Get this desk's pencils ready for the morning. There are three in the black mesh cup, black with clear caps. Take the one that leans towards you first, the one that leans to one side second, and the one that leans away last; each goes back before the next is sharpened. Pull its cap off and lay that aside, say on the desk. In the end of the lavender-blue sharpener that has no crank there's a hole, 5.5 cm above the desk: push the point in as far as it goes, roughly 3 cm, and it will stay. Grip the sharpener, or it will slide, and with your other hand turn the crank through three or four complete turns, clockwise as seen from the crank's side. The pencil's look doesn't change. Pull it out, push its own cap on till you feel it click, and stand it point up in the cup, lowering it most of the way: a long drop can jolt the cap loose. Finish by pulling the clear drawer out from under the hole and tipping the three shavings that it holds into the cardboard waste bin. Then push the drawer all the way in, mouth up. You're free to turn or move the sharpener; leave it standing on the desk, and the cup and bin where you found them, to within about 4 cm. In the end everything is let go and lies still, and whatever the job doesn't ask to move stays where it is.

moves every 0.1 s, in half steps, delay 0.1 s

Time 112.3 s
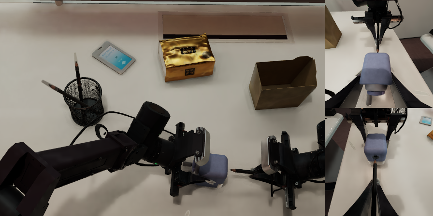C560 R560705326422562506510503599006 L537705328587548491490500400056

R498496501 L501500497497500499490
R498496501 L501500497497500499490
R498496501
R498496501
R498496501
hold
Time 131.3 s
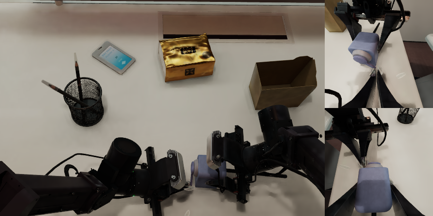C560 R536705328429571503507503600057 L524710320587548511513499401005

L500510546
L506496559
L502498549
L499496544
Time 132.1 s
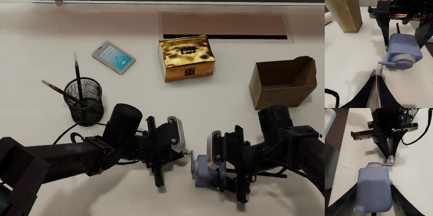C560 R536705328429571503507503600057 L525710340587548512514499401005

L502420496
L500422471
L498430451
L498460429
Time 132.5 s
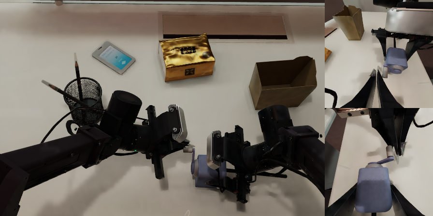C560 R536705328429571503507503600057 L525697338587548512513500401005

L498482422
L499494448
L500502454
L497512449
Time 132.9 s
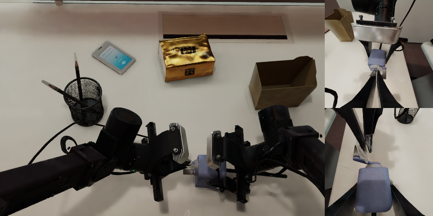C560 R536705328429571503507503600057 L524694325587549510512499401005

L500512457
L502524474
L499534491
L499542488
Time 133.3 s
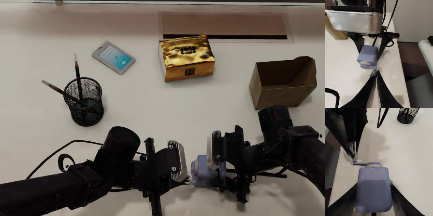C560 R536705328429571503507503600057 L524698318587548510512499401005

L501528494
L502520503
L502520511
L501524509
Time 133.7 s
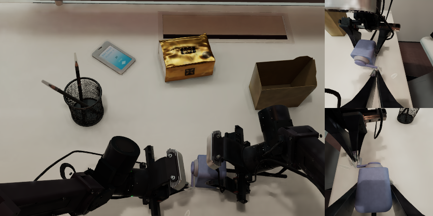C560 R536705328429571503507503600057 L524704316587548510512499401005

L500520507
L500516507
L500516507
L499516506
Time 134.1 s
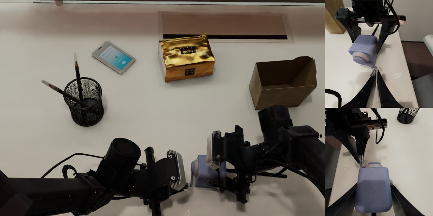C560 R536705328429571503507503600057 L524707318587548511513499401005

L499514506
L501508504
L499504503
hold
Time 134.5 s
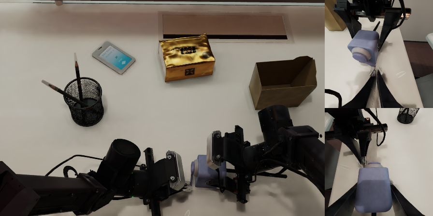C560 R536705328429571503507503600057 L524710318587549511513499401005

hold
hold
L503510529
L505522557
L500518546
